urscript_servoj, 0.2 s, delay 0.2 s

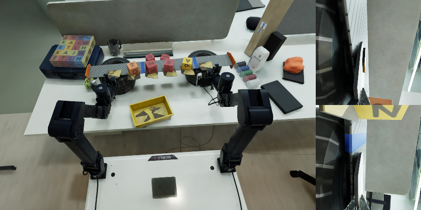R joints -4 97 42 49 -14 -92, 476 -280 161, 97 20 -15, 14 3 99, 0. L joints -10 94 36 53 -3 -89, 451 239 157, 99 -9 -13, 13 -1 99, 0. Camera -197 9 858, 55 0 -84, -4 -100 -3
servoj([-0.0651, 1.6875, 0.7250, 0.8495, -0.2493, -1.5991]) # right
rq_move(254) # right
servoj([-0.1659, 1.6436, 0.6208, 0.9217, -0.0605, -1.5544]) # left
rq_move(254) # left

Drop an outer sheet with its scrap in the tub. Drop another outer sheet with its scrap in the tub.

servoj([-0.1063, 1.4686, 0.6590, 0.6587, -0.4672, -1.6699]) # right
rq_move(255) # right
servoj([-0.1422, 1.3953, 0.5177, 0.7353, 0.1131, -1.5158]) # left
rq_move(255) # left
